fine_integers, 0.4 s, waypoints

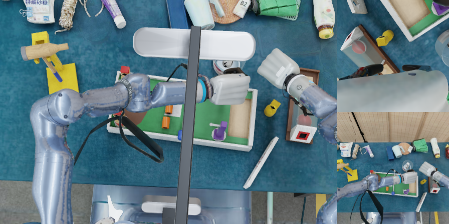R 464 -277 139, -2 -23 -97, 68 71 -18, 36, tips -7 93 119, -23 121 145, -25 79 89, -39 79 74, -58 82 68. L 444 -135 152, 42 -3 -91, -9 -100 -1, 15, tips 2 99 116, 24 112 142, 24 77 86, 39 75 74, 56 75 66. Camera 32 7 1244, 28 2 -96, 6 -100 0
46447,-27729,13885,11170,28463,-3464,3616,-708,9315,11949,-2268,12067,14476,-2470,7913,8862,-3902,7913,7366,-5751,8211,6790,44410,-13549,15234,30533,-1366,6703,1509,198,9851,11637,2360,11177,14164,2409,7727,8629,3948,7487,7431,5627,7540,6592

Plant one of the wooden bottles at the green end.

54455,-21987,19467,9475,27878,-1987,4399,-707,9317,11947,-2270,12132,14490,-2469,7914,8859,-3902,7913,7366,-5751,8211,6790,43903,-12477,21388,30406,-1571,6551,0,198,9852,11637,2357,11129,14146,2409,7727,8629,3948,7487,7430,5626,7540,6590
